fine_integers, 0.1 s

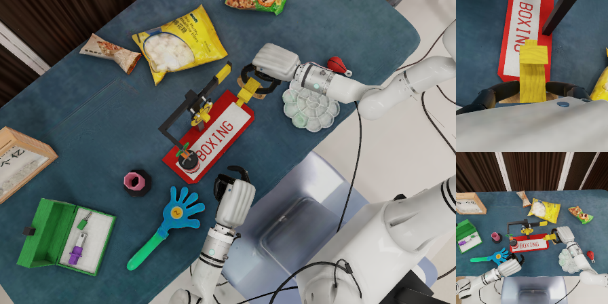R 466 -139 120, 11 59 -80, 95 17 25, 31, tips 1 99 120, -13 127 147, -18 69 92, -34 75 80, -51 77 69. L 343 80 155, 67 -25 -70, 1 -94 35, 33, tips -1 96 121, 17 126 146, 20 69 88, 37 74 78, 53 77 69. Camera 256 158 1052, 13 -14 -98, -69 -73 1
46639,-13886,12043,-16725,-21610,-8089,3121,107,9913,11999,-1266,12727,14705,-1792,6945,9235,-3435,7471,8036,-5054,7690,6908,34251,7997,15457,26220,1927,10040,3286,-106,9578,12061,1657,12579,14615,2047,6871,8759,3712,7396,7794,5315,7747,6918

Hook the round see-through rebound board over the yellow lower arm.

44842,-13526,12519,-15468,-20990,-8635,0,105,9908,12007,-1266,12717,14703,-1791,6945,9235,-3434,7471,8036,-5054,7690,6907,34271,6102,17029,25849,1840,8308,3027,-105,9576,12064,1657,12584,14616,2047,6871,8759,3712,7396,7794,5315,7747,6918
